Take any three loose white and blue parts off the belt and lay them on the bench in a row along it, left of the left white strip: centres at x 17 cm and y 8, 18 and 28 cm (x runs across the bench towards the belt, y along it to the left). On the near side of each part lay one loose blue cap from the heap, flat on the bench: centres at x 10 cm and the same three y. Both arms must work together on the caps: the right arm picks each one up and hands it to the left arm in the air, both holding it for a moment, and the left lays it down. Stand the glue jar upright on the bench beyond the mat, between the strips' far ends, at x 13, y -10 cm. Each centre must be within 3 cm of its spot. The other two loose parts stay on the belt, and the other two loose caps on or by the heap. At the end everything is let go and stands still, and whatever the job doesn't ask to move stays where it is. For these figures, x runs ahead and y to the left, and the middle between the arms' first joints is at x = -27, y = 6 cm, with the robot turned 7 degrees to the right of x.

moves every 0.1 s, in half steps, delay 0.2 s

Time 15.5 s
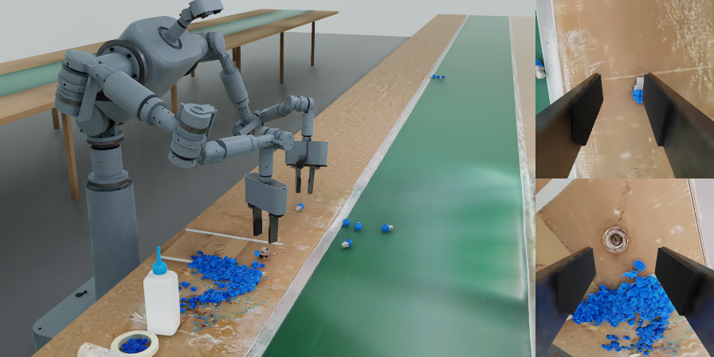C520 R496704661499600499565500424061e449612590 L531705755494593465411511544040e488661847

L617528447511456496500e512518374
L613526435512450498500e513510348
L594522425513452500500e507498338
L566516425513458502500e504484343
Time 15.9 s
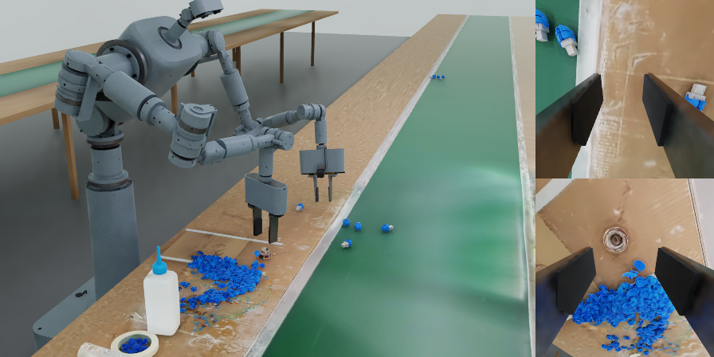C520 R496704661499600499566500424061e449613590 L555711745508596473402512513040e490664824

L538508422513468502500e499476358
L518500434511478502500e499472387
L503498456507488502500e498480430
L499498479e499492473
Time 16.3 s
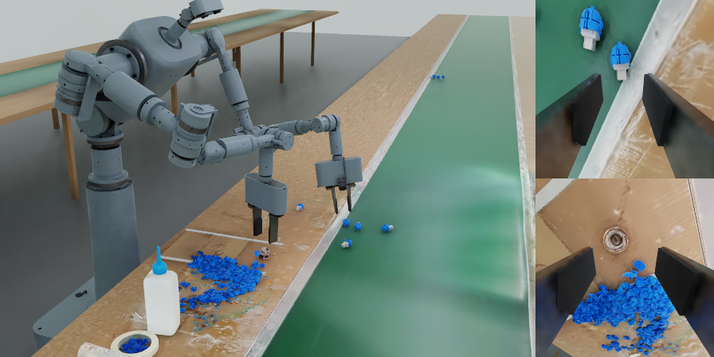C520 R496704661499600499566500424061e449613590 L565714730512598486401511489040e490662798

L499500496
hold
hold
hold
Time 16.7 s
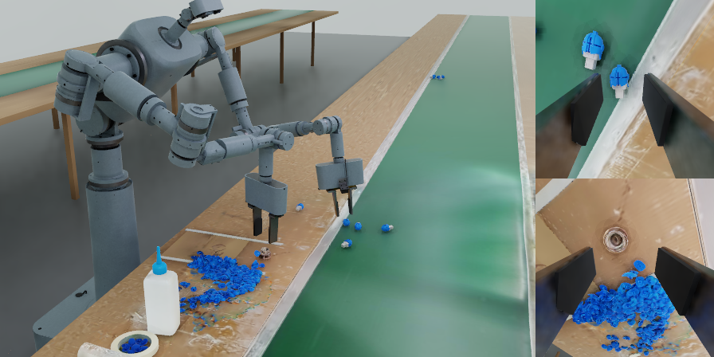C520 R496704661499600499566500424061e449613590 L564714727512598487401510488040e490660791

L502506499500496500500
L502510499500494500500
L500510500500494500500
L500510500500494500500e509500512
L500510500501494502500e512498515
L503508501
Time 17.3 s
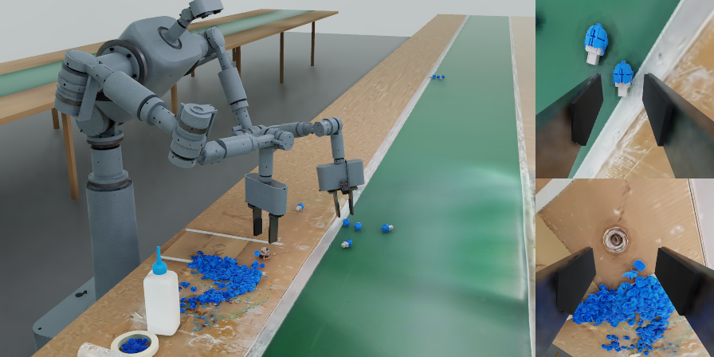C520 R496704661499600499566500424061e449613590 L565715728513598488402510483040e490660791

L503506501500496500500
L500504500
L499506498500498500500
L500506500500496500500
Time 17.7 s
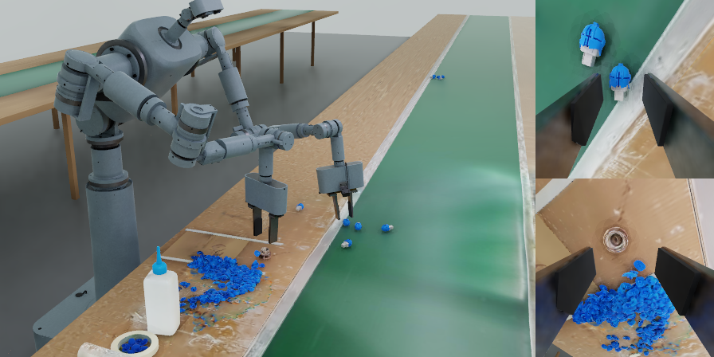C520 R496704661499600499566500424061e449613590 L565717728512599489403510480040e491660792

L501506502e507500512
L500504500500496500500e509498514
L503504501
L502506499500498500500
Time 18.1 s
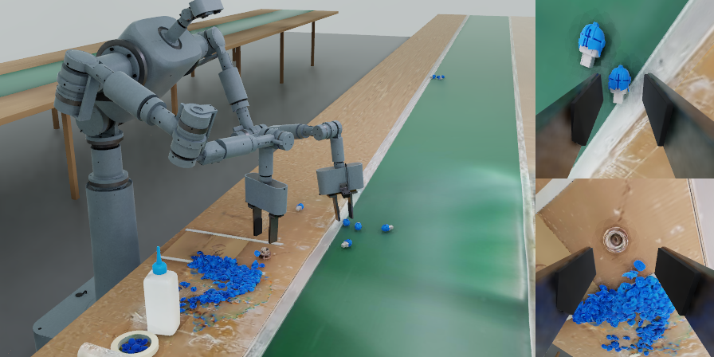C520 R496704661499600499566500424061e449613590 L565718728512599489403510477040e491660793

L500506500500496500500
L500504500
L500504500500496500500
L501504502
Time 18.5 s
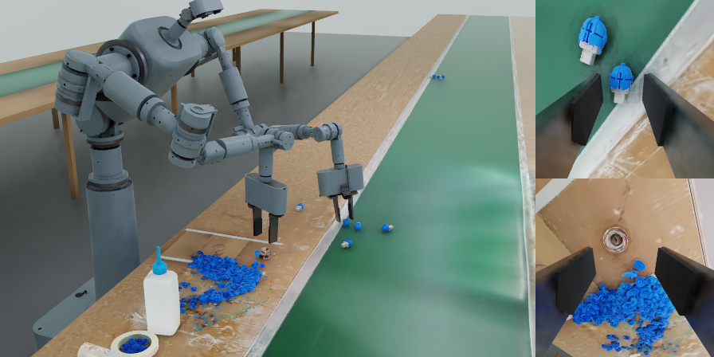C520 R496704661499600499566500424061e449613590 L565719728513599490404510475040e491660793

L500504500
L502506499500496500500
Le507498508
Le508498510
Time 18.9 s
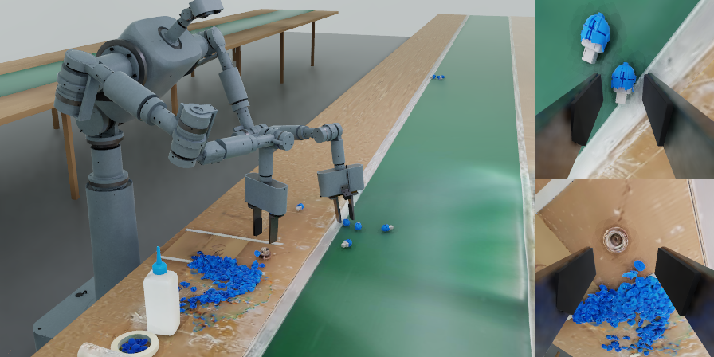C520 R496704661499600499566500424061e449613590 L566720728514599490404510473040e491660793

hold
hold
hold
hold
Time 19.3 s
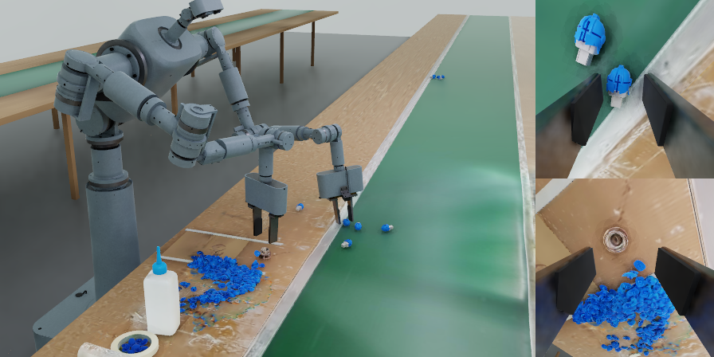C520 R496704661499600499566500424061e449613590 L565720728513599490404510472040e492660794

hold
L498500501500500500479
L500500500500500500479
L500500500500500500492
L500498500500500500492
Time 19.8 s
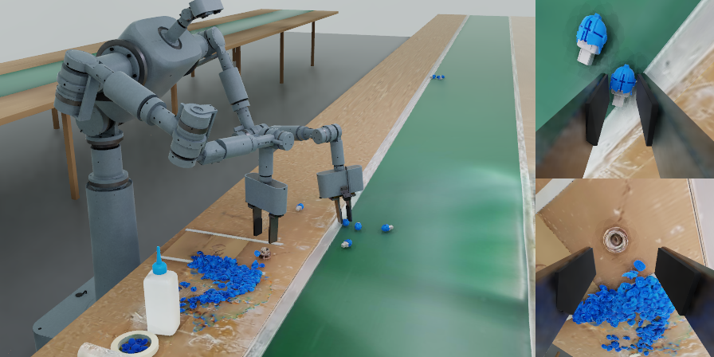C520 R496704661499600499566500424061e449613590 L565720728513599490405510472027e492660794

L500500500500500500492
L500476500
L500450500
L481442501
L461442504
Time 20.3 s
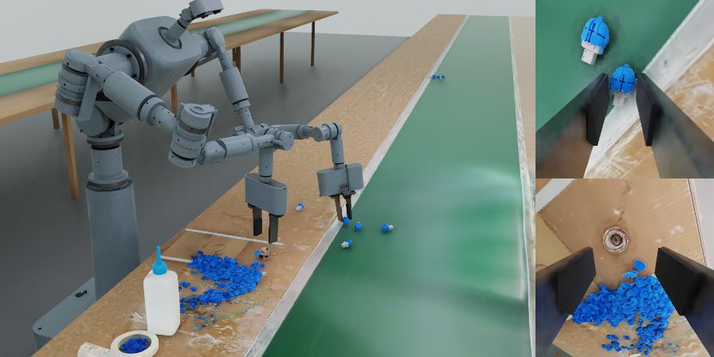C520 R496704661499600499566500424061e449613590 L565715728514599490405510472026e492660794

L477466500
L496494499
hold
hold
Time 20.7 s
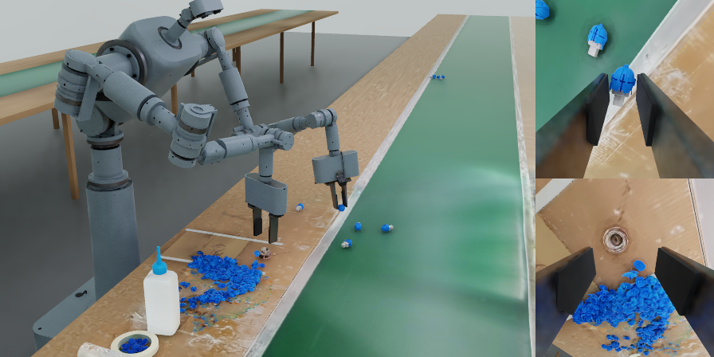C520 R496704661499600499566500424061e449613590 L561707729514599490405510472026e490661794

L477510502502496499490e482512504
L421530510504486499490e442540515
L359544516504476499490e395564528
L322546520500470500490e366570534
L332528517494472502490e371554532
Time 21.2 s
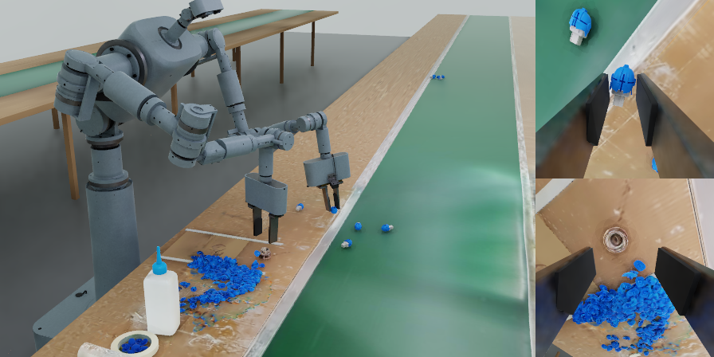C520 R496704661499600499566500424061e449613590 L546712731516598494409513461026e480667797

L382520515495480504490e408532523
L449510506499494503490e463512509
L490502502
hold
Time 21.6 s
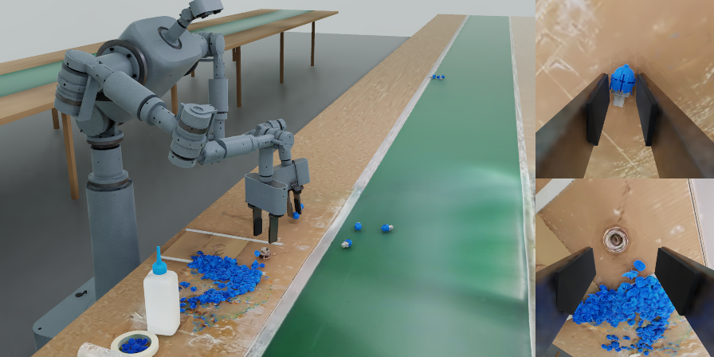C520 R496704661499600499566500424061e449613590 L521717734516599494415511448026e461675802

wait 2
L500502500
L500504500
L501506502
L501506502e525498521
L500504500e528498524
L503504503
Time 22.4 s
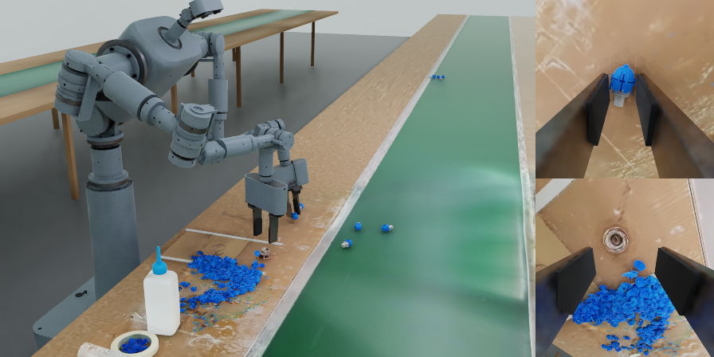C520 R496704661499600499566500424061e449613590 L521717734515599494415510448026e461675803

L501504502
L501506502
L501506502e516498513
L501504502e519498517
